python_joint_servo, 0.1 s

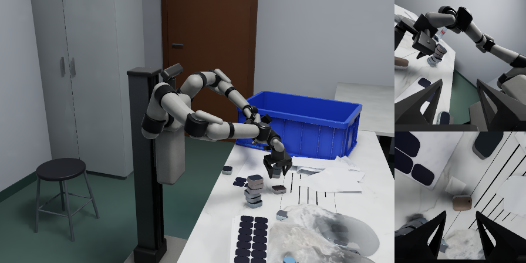R joints -70 32 -67 -86 -6 8 -73, 548 -47 83, 1 15 -99, 82 56 10, 61. L joints -52 81 -67 -118 92 13 -62, 391 80 195, 1 -100 0, -70 -1 71, 71. Torso joints 480. Base. Camera 747 -1683 871, -31 89 -34, 94 33 0
right.servo_j([-1.225, 0.561, -1.171, -1.506, -0.097, 0.140, -1.270])
right.gripper.move(0.061)
left.servo_j([-0.905, 1.414, -1.161, -2.068, 1.612, 0.235, -1.083])
left.gripper.move(0.071)
torso.move(0.480)
base.move(0.000, 0.000, 0.000)

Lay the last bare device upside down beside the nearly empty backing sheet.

right.servo_j([-1.241, 0.484, -1.176, -1.414, -0.174, 0.091, -1.342])
right.gripper.move(0.077)
left.gripper.move(0.072)
